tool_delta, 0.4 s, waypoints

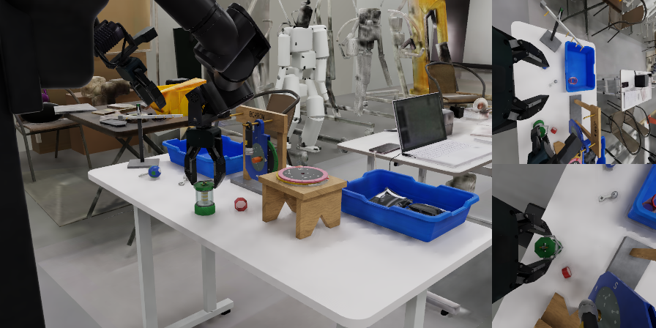R -116 459 1299, 0 100 0, 92 0 -39, 65. L -276 273 1505, 44 84 33, 61 -1 -79, 75. Camera 540, 0 30 96, 100 1 0

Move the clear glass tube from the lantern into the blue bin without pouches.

R502498500500499500459 L500500500500500500499
